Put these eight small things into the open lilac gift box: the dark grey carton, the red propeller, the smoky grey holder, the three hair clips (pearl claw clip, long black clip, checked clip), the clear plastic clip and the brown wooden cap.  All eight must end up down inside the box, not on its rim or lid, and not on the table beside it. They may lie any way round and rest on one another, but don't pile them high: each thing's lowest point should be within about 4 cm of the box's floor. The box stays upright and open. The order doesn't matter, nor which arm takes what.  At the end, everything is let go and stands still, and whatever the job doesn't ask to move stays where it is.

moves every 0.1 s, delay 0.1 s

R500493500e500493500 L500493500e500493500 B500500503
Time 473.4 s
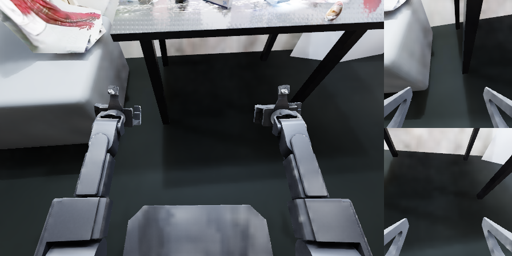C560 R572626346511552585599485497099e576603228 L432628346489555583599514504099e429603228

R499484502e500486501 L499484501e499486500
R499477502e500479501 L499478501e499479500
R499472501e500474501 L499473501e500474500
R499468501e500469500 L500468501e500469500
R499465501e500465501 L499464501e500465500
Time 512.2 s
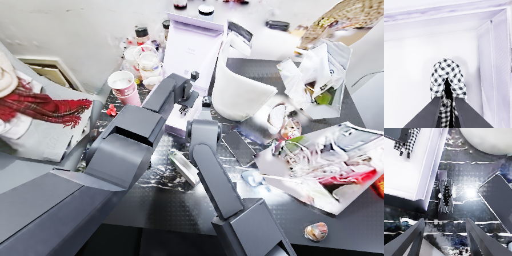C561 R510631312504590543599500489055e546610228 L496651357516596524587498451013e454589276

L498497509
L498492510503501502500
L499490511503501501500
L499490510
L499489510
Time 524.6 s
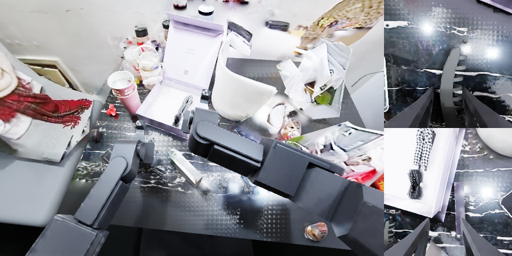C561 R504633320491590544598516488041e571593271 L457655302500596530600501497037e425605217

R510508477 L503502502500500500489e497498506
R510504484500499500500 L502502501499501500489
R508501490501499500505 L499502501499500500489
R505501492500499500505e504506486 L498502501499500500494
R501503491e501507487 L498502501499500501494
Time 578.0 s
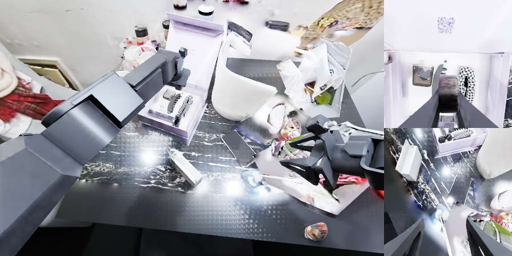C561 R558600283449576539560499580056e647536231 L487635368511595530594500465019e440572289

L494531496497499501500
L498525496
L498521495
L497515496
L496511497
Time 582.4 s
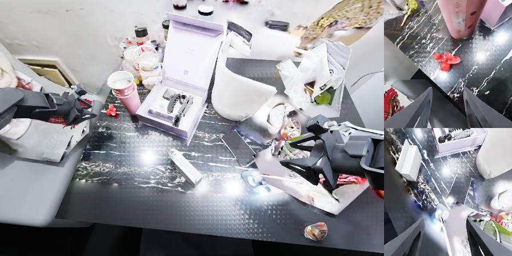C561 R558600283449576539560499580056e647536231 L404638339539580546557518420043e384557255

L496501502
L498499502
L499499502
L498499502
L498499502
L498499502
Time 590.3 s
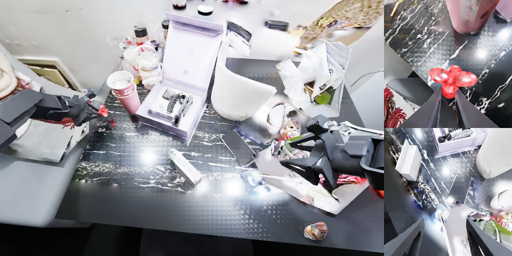C561 R558600283449576539560499580056e647536231 L404645341536582544560516422019e389560261

L512449474501494497500
L539459474501493497500
L571477474501497496500
L587487479501498495500
L591490488500497494500e515535492
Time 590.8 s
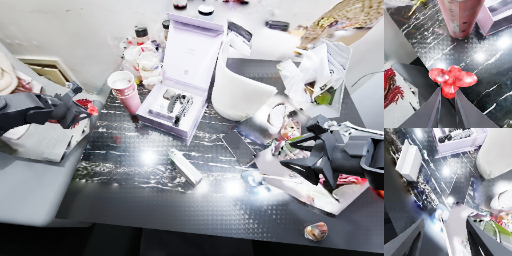C561 R558600283449576539560499580056e647536231 L411629329527583548574514434019e378556241

L592490494500497494500e524543501
L590490507501495493500
L583490515501494494500
L573492527501492494500
L568489536501492495500
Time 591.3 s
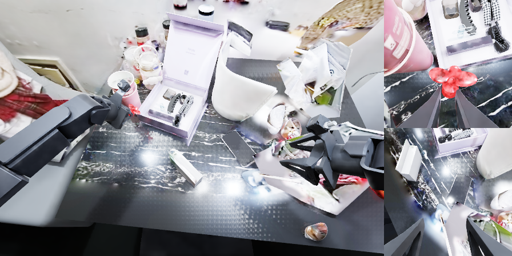C561 R558600283449576539560499580056e647536231 L448629332525583550583508445019e391575245

L556492539500492496500
L546498538498491497500
L532514530497491498500
L527524525498491498500
L511535512497492499500e530514506
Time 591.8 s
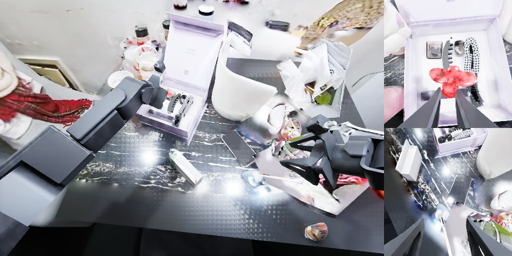C561 R558600283449576539560499580056e647536231 L474628349523581553590502457019e413586261

L501539504497494499500
L494536500497495500500
L491535497497496501500
L495527497498497500500
L498522497
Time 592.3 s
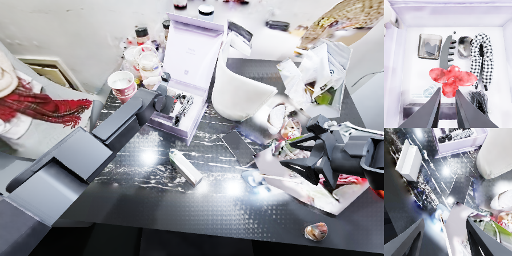C561 R558600283449576539560499580056e647536231 L475643352520582554593501464019e422590263

L498516497
L498512498
L498507498
L499504498
L499502498
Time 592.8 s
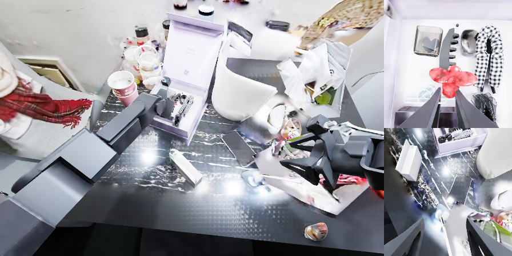C561 R558600283449576539560499580056e647536231 L475647352519582553594501465019e423591263

L499502498
L499502498
L499502498
L499502498
L500502498
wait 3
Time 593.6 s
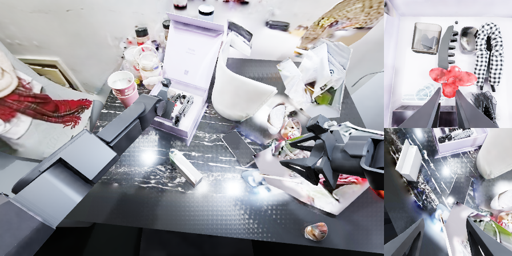C561 R558600283449576539560499580056e647536231 L475648351519583553594501465019e424591263

hold
hold
L499500500500500500514
L499500500500500500512
L499500500500500500509
hold
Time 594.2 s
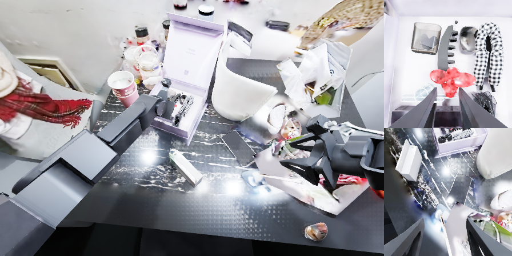C561 R558600283449576539560499580056e647536231 L475648351519583553594501465029e424591263

hold
hold
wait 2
L499492500
L499484500
L501462501
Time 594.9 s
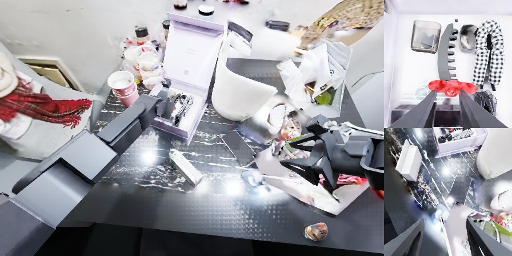C561 R558600283449576539560499580056e647536231 L475648350519584551594501465029e423591262

L503441504504501498500
L496434491509501497510
L490438475510501496510
L487456455509502496519
L485474445508502497515
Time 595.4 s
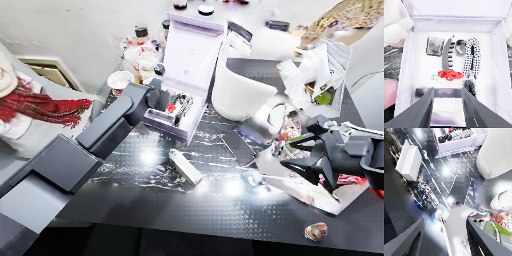C561 R558600283449576539560499580056e647536231 L473628344520580556594500466040e415590256

L487480448507502497519
L487479454507502497512e476500453
L489477462507502498515e480498459
L490480464506501497510
L491483470505501498512
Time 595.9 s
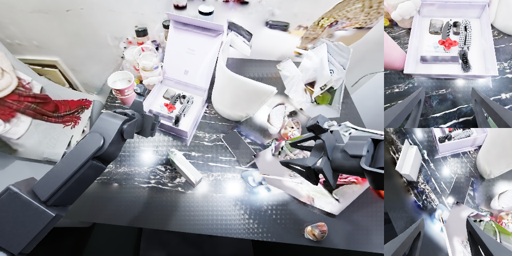C561 R558600283449576539560499580056e647536231 L466623320523575562594500465066e403591233

L491484474504501499507
L494486480504501499508
L495487483504501499505
L497489489
L497490493
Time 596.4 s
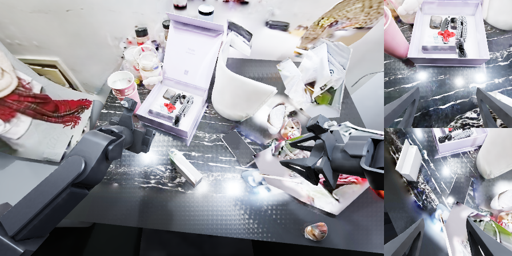C561 R558600283449576539560499580056e647536231 L462620309525572565594499465078e397589222

L499490498
L499491499
L500492500
L500492500
L499492500
L499493500
L500493500
L500493500
L500493500
L500493500
L500493500
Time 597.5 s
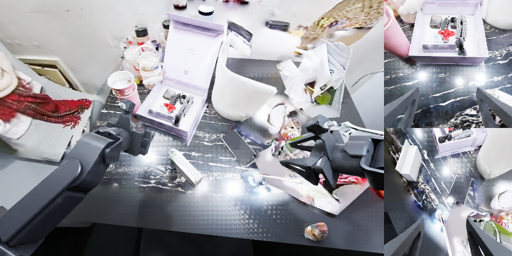C561 R558600283449576539560499580056e647536231 L462619308525571566594499465078e397588221

L500494500
L499496500
L500497500
L499498500
L500498500
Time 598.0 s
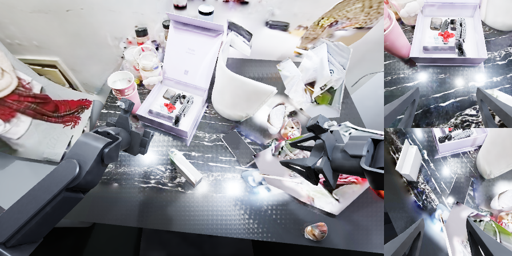C561 R558600283449576539560499580056e647536231 L462618308525570566593500465078e396587221

hold
hold
hold
hold
hold
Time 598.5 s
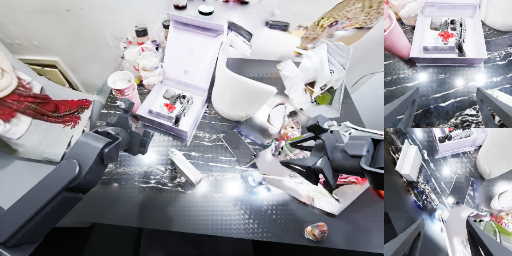C561 R558600283449576539560499580056e647536231 L462618308525570566593500464078e396587221

hold
hold
hold
hold
hold
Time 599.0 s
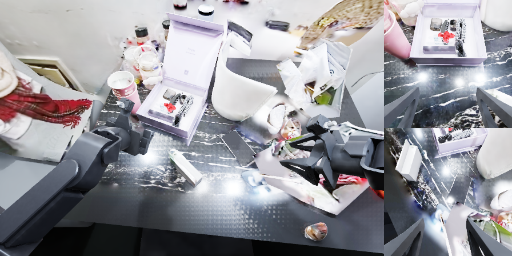C561 R558600283449576539560499580056e647536231 L462618308525570566593500464078e396587221

done
